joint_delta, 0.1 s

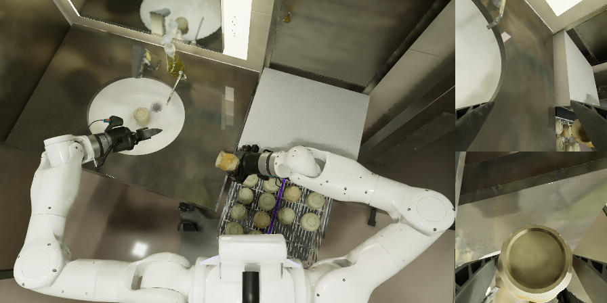R joints 14 -36 -25 -122 -82 -26 -3, 374 51 102, 19 73 -66, -90 40 17, 65. L joints -61 -6 73 -82 -114 54 -36, 464 325 138, 45 -72 -54, -12 -64 76, 85. Camera 80 46 1135, 31 2 -95, 3 -100 -1

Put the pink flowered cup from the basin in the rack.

R549548489468553362503489 L534438530527526421476501
